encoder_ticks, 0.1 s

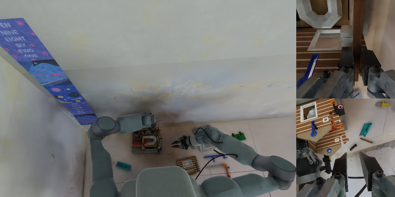R joints -24 16 -46 109 -139 12 40, 295 -140 269, 0 71 -70, -97 18 18, 19. L joints -12 -79 97 -68 123 -27 -23, 445 -45 114, -1 -26 -97, 100 -6 0, 8. Camera 64 36 1572, 41 -3 -91, -8 -100 -1
1769,2226,1523,3287,462,2184,2498,19,1908,1145,3157,1275,3452,1745,1783,8

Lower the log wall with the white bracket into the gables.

1769,2226,1523,3287,462,2184,2498,18,1912,1144,3157,1279,3453,1747,1782,22
